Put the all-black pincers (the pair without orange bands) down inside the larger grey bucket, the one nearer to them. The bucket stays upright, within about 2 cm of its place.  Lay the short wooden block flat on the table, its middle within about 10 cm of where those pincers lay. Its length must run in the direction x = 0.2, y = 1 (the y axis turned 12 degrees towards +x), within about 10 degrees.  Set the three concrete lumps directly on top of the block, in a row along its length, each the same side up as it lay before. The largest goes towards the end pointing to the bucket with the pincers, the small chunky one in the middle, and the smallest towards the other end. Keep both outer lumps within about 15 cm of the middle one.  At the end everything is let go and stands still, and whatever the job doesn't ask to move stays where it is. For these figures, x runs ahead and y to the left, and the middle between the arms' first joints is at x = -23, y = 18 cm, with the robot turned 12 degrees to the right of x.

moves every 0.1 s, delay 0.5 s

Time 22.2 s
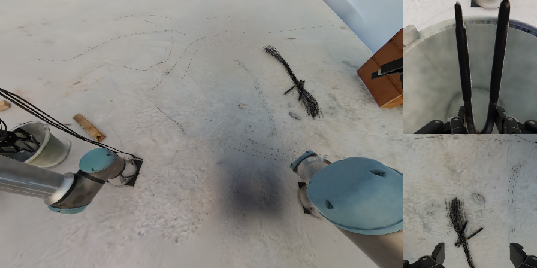C560 R659586352504588548401498511088 L268660322545589496491500400043

hold
L500505501
L500511501
L500515501
L500517501
L500516501
L500513500
L500510500
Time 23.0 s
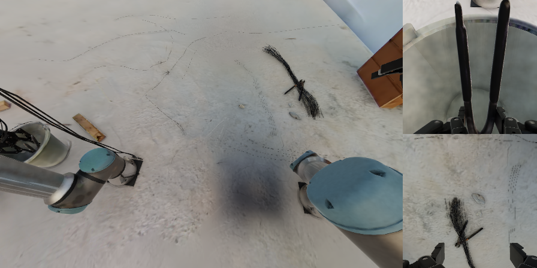C560 R659586352504588548401498511088 L268661322545589496491500400043

L500507500500500500523
L500504500500500500523
L500503500500500500523
L500501501500500500523
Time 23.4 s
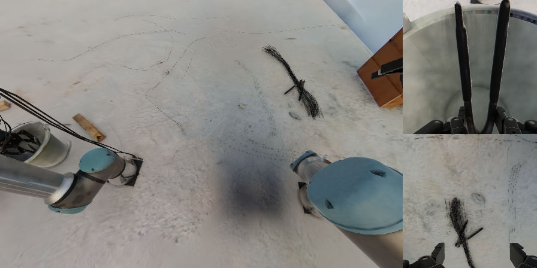C560 R659586352504588548401498511088 L268665322545589496491500400043

L500501501500500500520
L500501500500500500505
hold
hold
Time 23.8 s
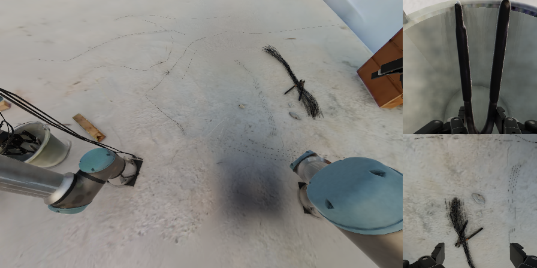C560 R659586352504588548401498511088 L268666322545589496491500400045

hold
hold
hold
hold
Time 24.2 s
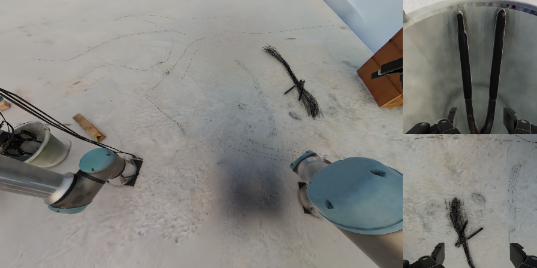C560 R659586352504588548401498511088 L268666322545589496491500400066

hold
L500487500500500503500
L500474500500500506500
L499453500500500511500
L499435500501500515500
L501421503501500518522
L503412506501500520522
L503430506501500515522
L510432517501500512522
L517433528501500508509
L524430539501500506500
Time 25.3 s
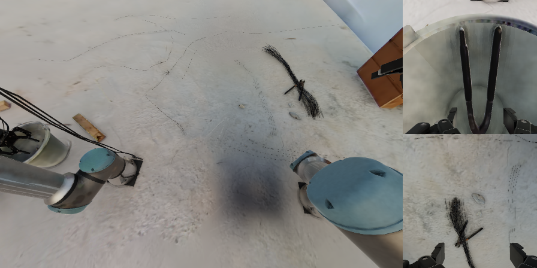C560 R659586352504588548401498511088 L267655322537593497491500400066

L529427547501500505500
L524443538500500504500
L526442541500500504500
L528441543500500504500
